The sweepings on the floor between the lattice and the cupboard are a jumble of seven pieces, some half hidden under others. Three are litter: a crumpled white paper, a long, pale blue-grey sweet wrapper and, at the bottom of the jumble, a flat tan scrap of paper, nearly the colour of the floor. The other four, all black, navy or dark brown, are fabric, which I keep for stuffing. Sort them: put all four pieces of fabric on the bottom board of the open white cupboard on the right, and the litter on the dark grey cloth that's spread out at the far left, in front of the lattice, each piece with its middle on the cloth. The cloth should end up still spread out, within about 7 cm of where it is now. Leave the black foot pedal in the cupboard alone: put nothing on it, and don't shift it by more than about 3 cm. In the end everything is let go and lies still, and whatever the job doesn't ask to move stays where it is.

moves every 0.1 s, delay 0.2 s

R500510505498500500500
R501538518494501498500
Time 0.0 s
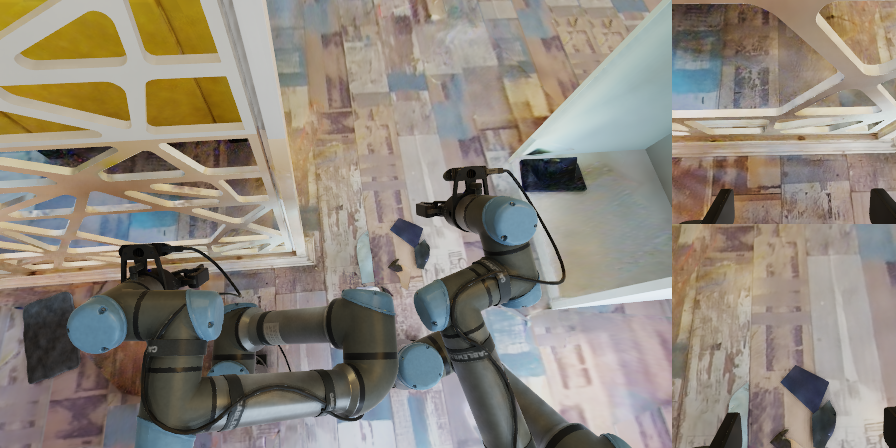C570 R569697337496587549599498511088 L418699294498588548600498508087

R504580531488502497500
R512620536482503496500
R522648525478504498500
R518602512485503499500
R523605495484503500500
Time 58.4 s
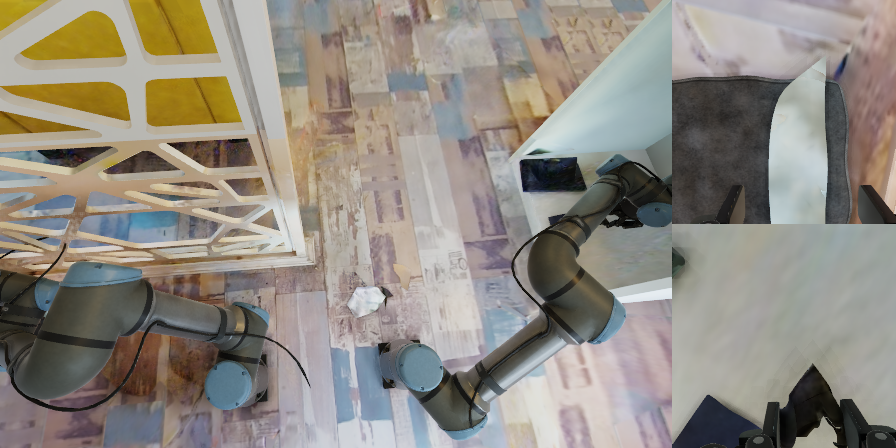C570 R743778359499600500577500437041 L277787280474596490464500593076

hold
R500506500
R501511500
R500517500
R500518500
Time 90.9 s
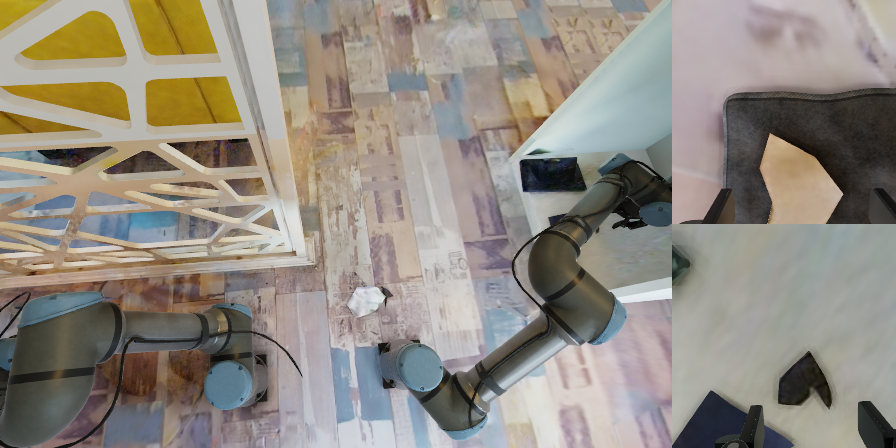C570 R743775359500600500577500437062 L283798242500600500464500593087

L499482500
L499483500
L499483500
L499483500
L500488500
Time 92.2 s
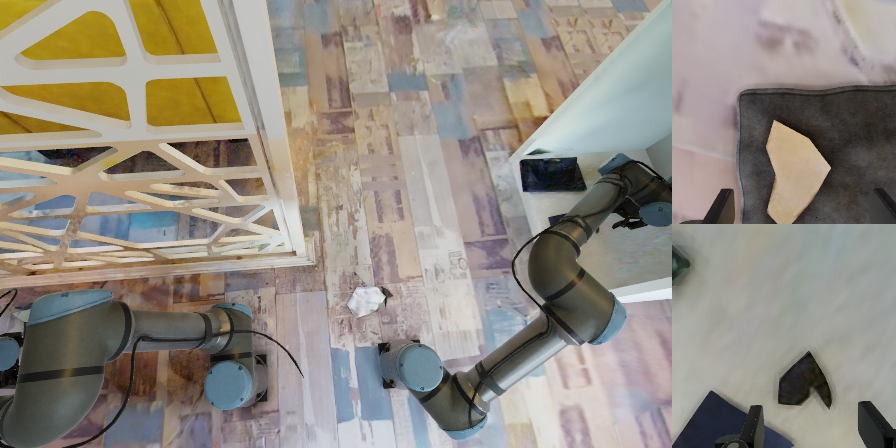C570 R743775359500600500577500437062 L284786243500600500464500593087

L570456566499495501500
L589453572499495501500
L607454571499494501500
L622458565499494501500
L634465555499493501500
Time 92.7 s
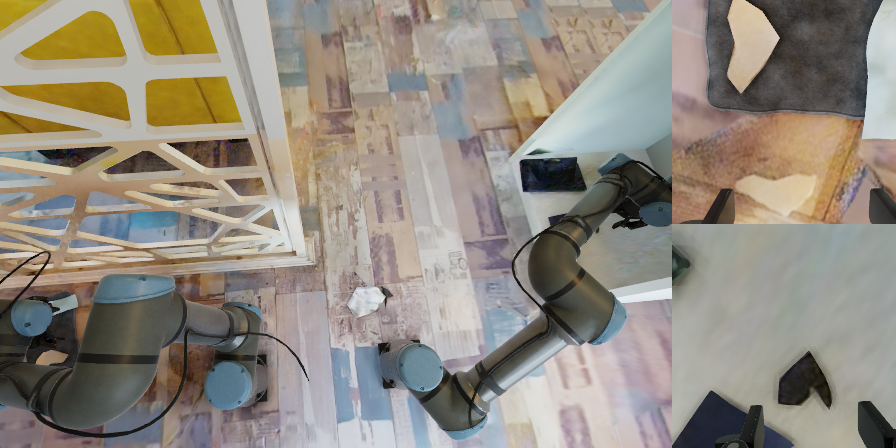C570 R743775359500600500577500437062 L312769269499600499458501591087

L640475541499493501500
L641487525500492501500
L637498509500493502500
L627507496500493502500
L614515487500494501500
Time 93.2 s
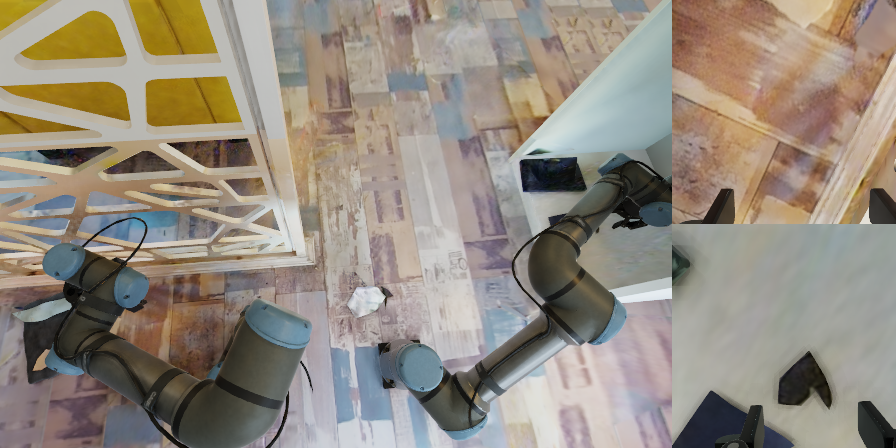C570 R743775359500600500577500437062 L378757291498600498447501585087

L597520480500494501500
L580523477500495501500
L562523478500496501500
L544519482
L526513489500498500500
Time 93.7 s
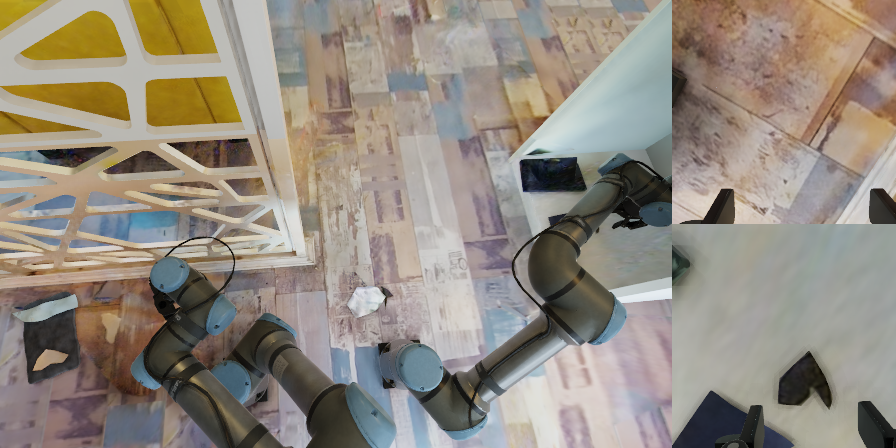C570 R743775359500600500577500437062 L418764285496600497440500580087

L512505495
L503502499
hold
hold
hold
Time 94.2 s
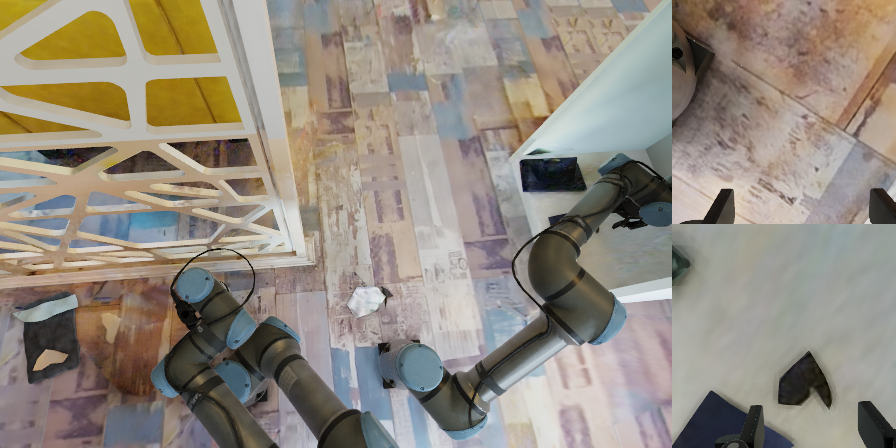C570 R743775359500600500577500437062 L428769281496600497438500578087

L501500501
L504500504
L508500509
L512500515
L517500520501500500500
L523501523
L530502526
L537503527501500500500
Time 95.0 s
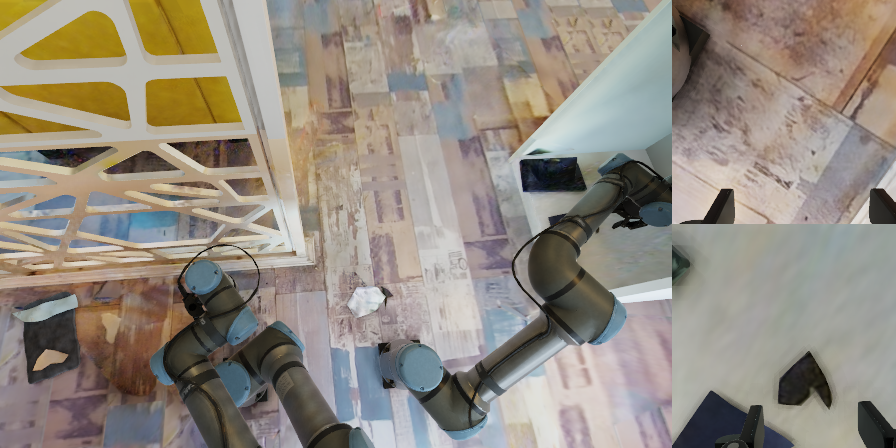C570 R743775359500600500577500437062 L433769288496600498438499578087

L545505528502499500500
L552508526
L560511523
L567513518501500499500
L573514512
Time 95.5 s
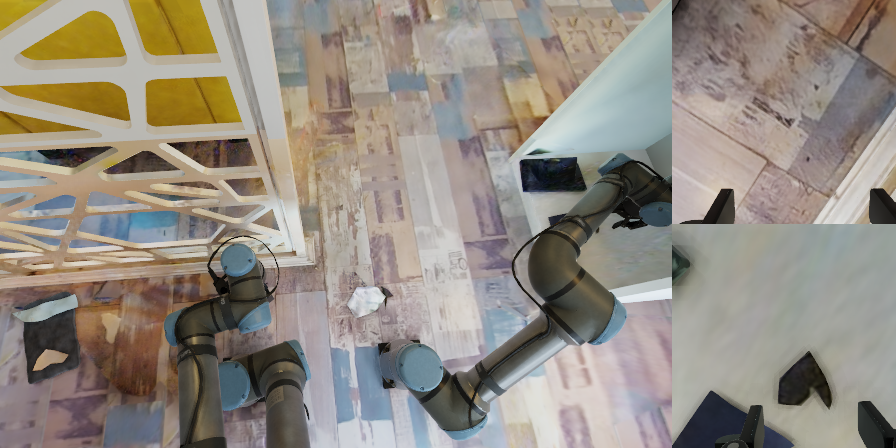C570 R743775359500600500577500437062 L451771299496600499437498578087

L578517505501499498500
L580519497
L580521489
L577521482500500499500
L573521475
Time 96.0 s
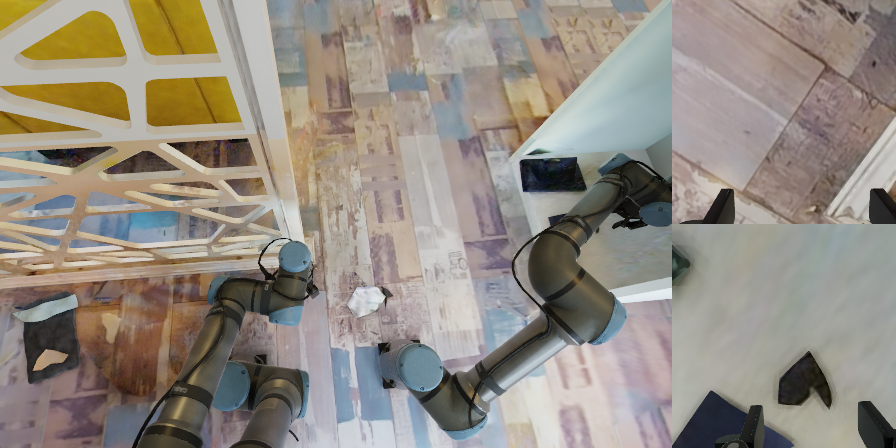C570 R743775359500600500577500437062 L485779302498600500436498577087

L566521471
L559520468500500499500
L549518469
L540515472500499498500
L529511478
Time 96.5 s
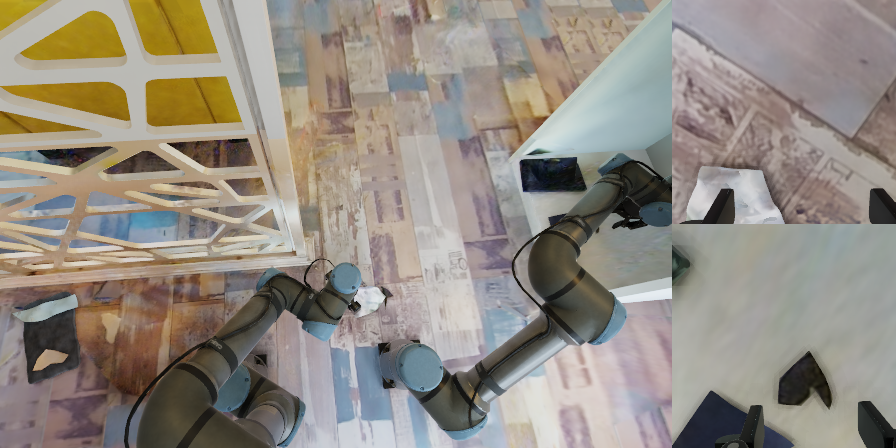C570 R743775359500600500577500437062 L517789290499600500436499577087

L518507487
L508503494
L502500499
hold
hold
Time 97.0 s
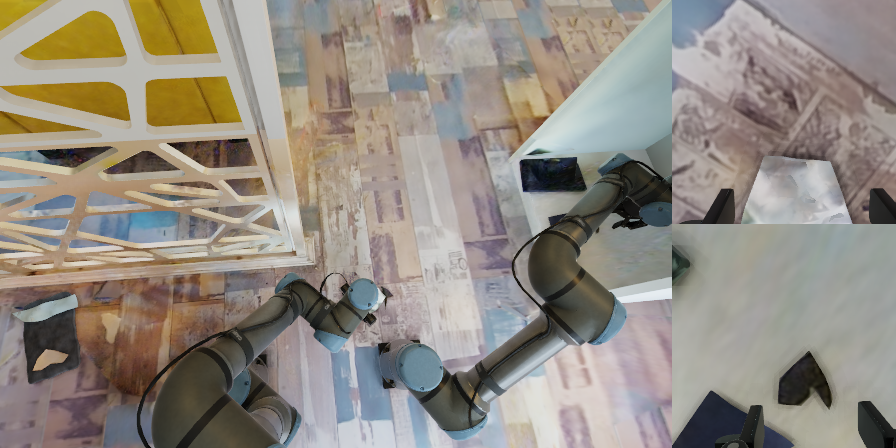C570 R743775359500600500577500437062 L525792284500600500436500577087

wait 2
L501504501499502500500
L503508501499503500500
L504511502500504500500
L504510502
L502507501
L500507500
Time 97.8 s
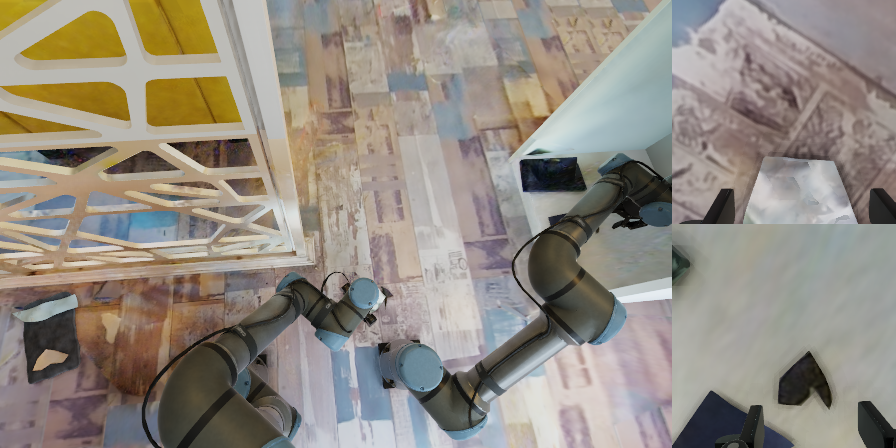C570 R743775359500600500577500437062 L526795284500600500438500579087

L500507500
L500509500
L500508500
L499507500
L499506500
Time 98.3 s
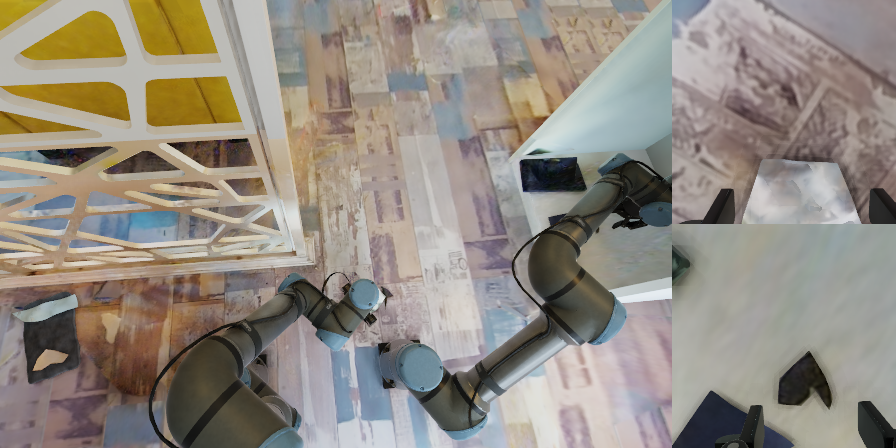C570 R743775359500600500577500437062 L526798285500600500439500579087

L499506500
L500505500
L500505500
L500504500
L500504500
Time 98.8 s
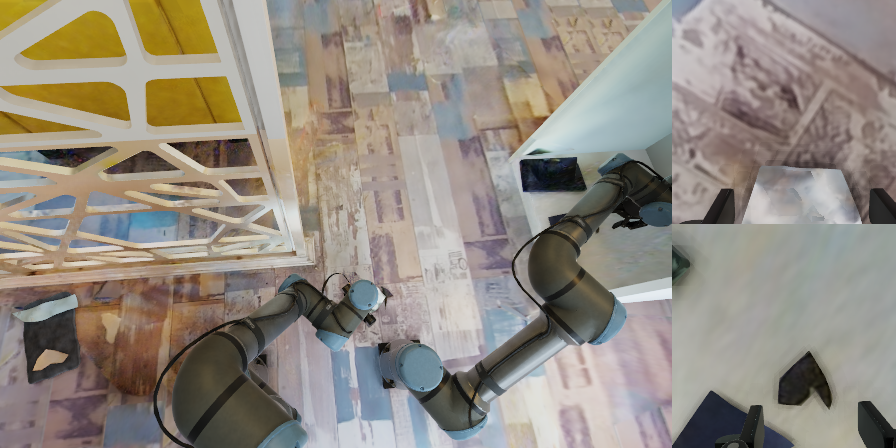C570 R743775359500600500577500437062 L526800285500600500439500579087

L499504500
L499504500
L499504500
L500503500
L500503500
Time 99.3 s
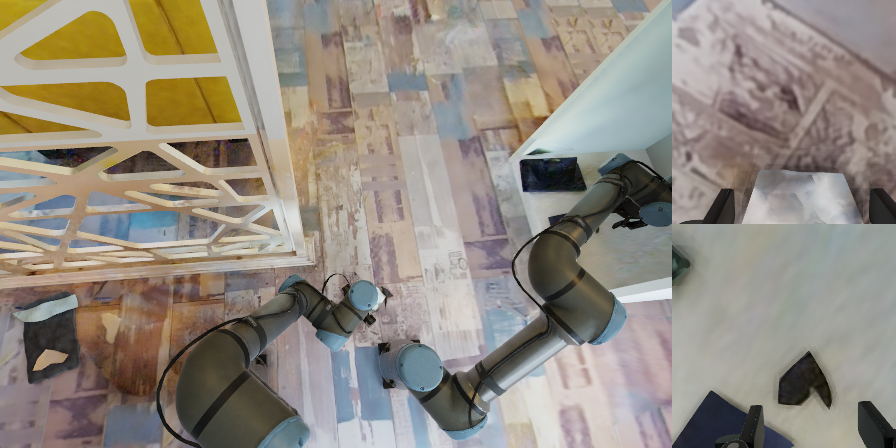C570 R743775359500600500577500437062 L526802285500600500439500579087

L500503500
L500504500
L499504500
L499504499
L499503499
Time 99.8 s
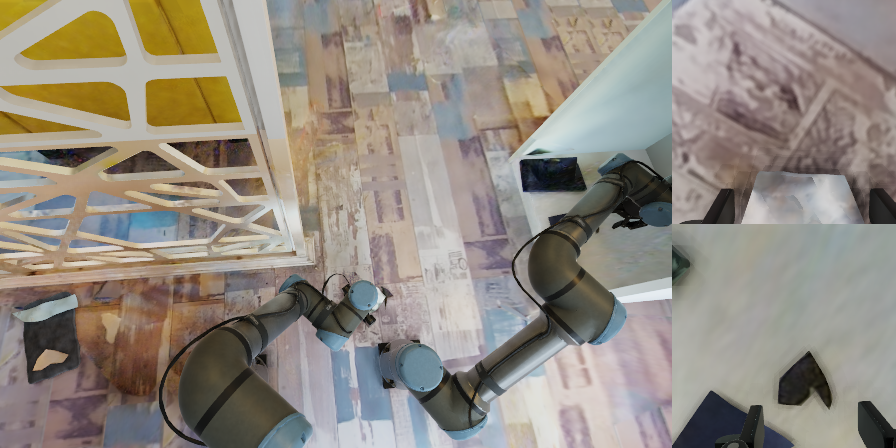C570 R743775359500600500577500437062 L526803285500600500439500579087

L500502500
hold
hold
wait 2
L500500500500501500460
L500500500500501500460
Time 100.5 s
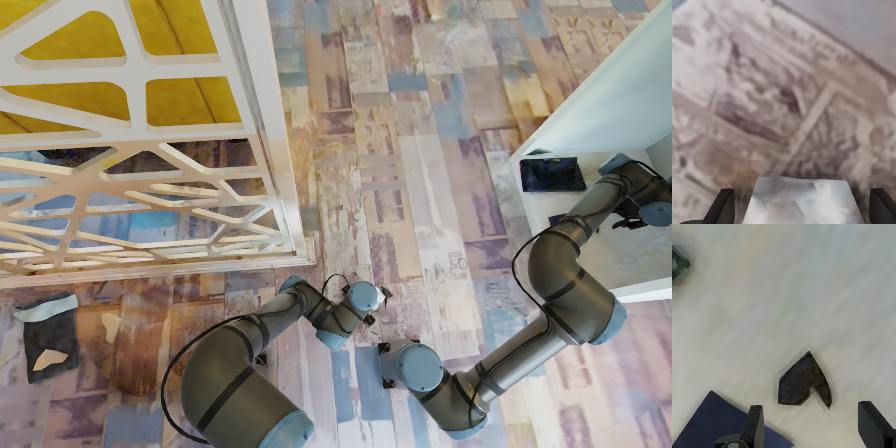C570 R743775359500600500577500437062 L526804285500600500439500579087

L500500500500501500460
L500500500500500500460
L500500500500500500460
L500500500500500500460
hold
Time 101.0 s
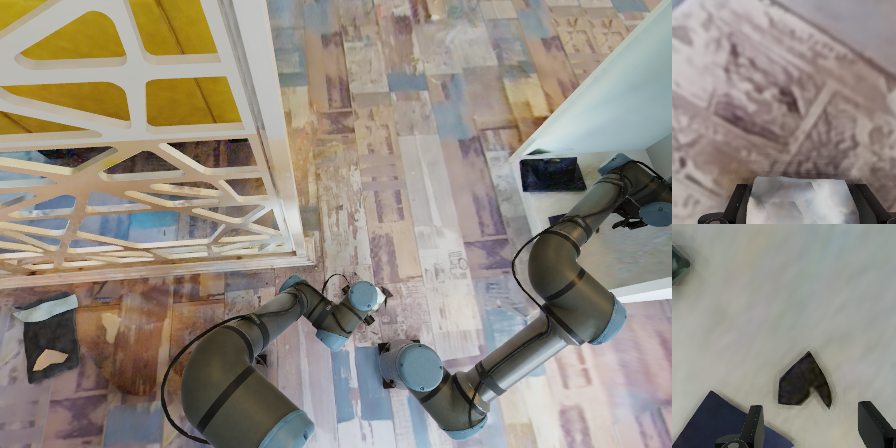C570 R743775359500600500577500437062 L526804285500600500439500580070

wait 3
L500494500
L500488500
L500483500
L500482500
L500482500
L500486500
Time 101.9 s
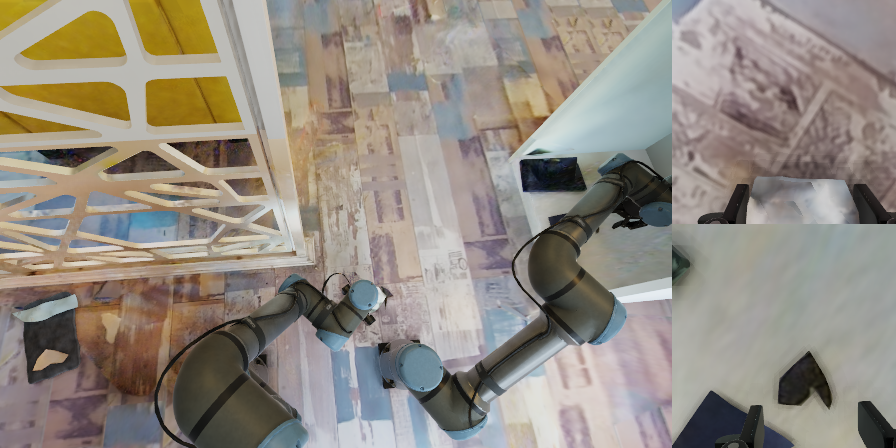C570 R743775359500600500577500437062 L526800285500600500439500580070

L500493500
hold
hold
hold
L495496504500498500490
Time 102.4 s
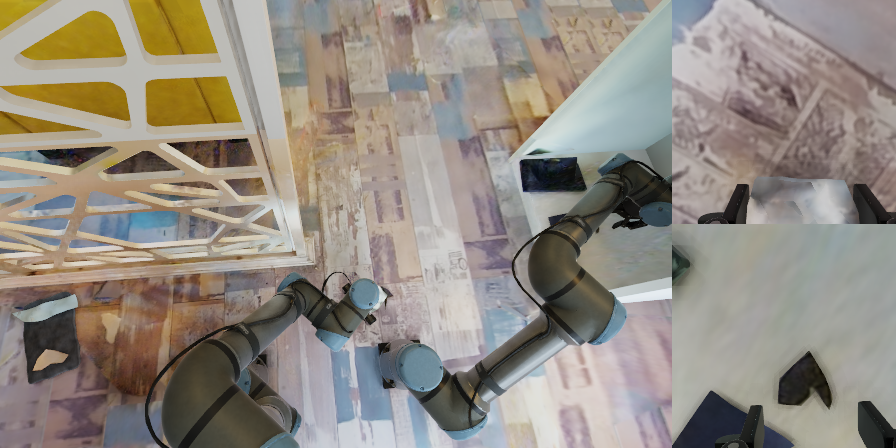C570 R743775359500600500577500437062 L526796285500600500439500579070

L480486511500491501490
L458474521499482501490
L436463524499473502490
L421458521499466501490
L412457511499462502490
L411462500499460502490
L417468488499460502490
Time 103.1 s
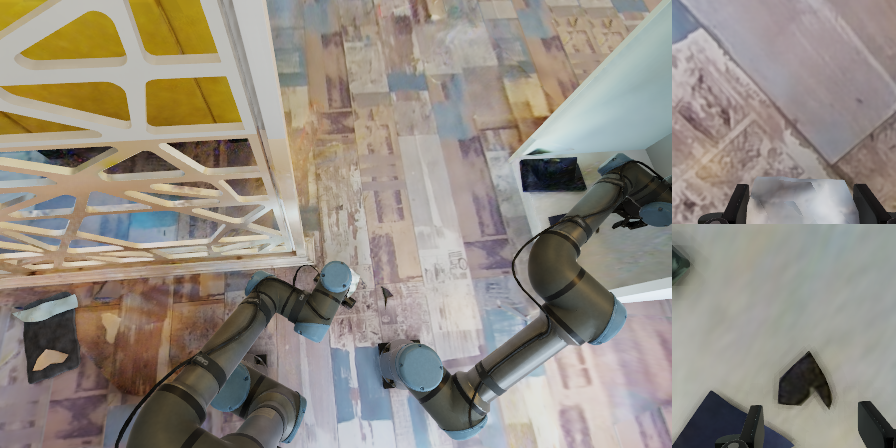C570 R743775359500600500577500437062 L498780293498600498412499548070

L429476479499463502490
L443483476499467501490
L459490478499475501490
L476495484499483500490
L490499492499493500490
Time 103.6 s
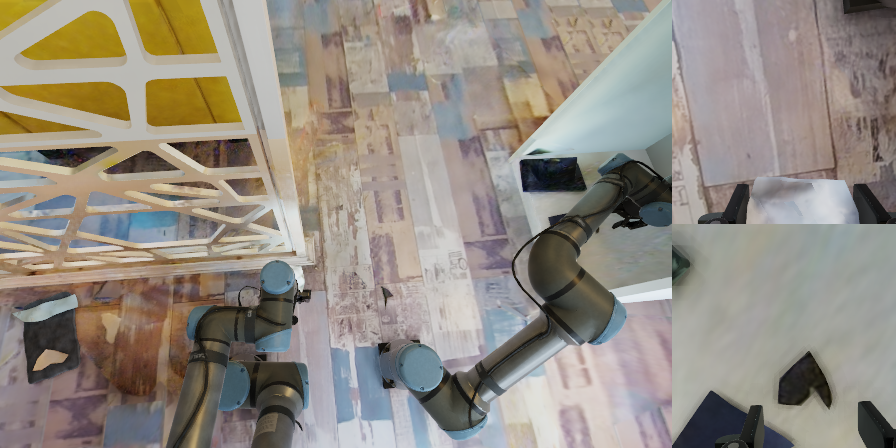C570 R743775359500600500577500437062 L468769284498600496400497495070

L498500497
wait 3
L497501501500498500490
L490501505500494500490
L480501509500488500490
L469500514501482501490
